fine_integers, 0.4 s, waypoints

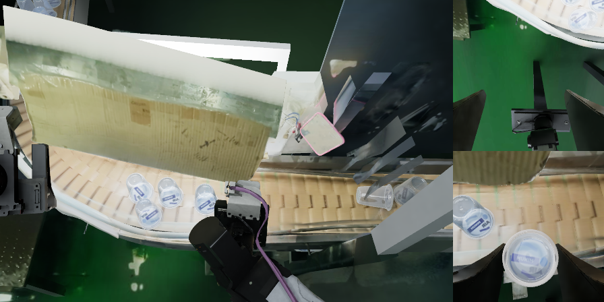R 292 -100 131, 88 -20 -44, -20 -98 5, 52. L 274 273 311, 46 2 -89, 0 -100 -2, 87. Camera 45 -46 811, 52 -4 -86, -7 -100 0
29195,-10019,13075,25350,-2118,15751,5231,27444,27294,31132,-30341,36,-7388,8700

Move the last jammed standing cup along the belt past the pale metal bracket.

30977,-3430,15996,25348,-2432,16557,3734,27445,27303,31159,-30334,41,-7406,8700
